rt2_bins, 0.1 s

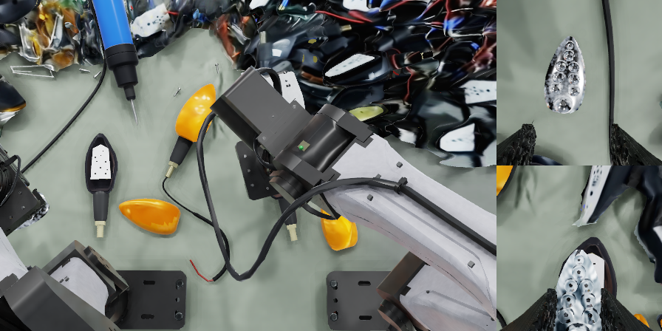R 163 -23 60, 20 12 -97, 27 -96 -7, 32. L 121 289 56, 3 0 -100, 77 64 3, 52. Camera -10 2 882, 20 1 -98, 0 -100 -1

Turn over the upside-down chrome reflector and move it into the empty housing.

0 128 128 128 128 127 128 198 128 128 128 128 127 128 113
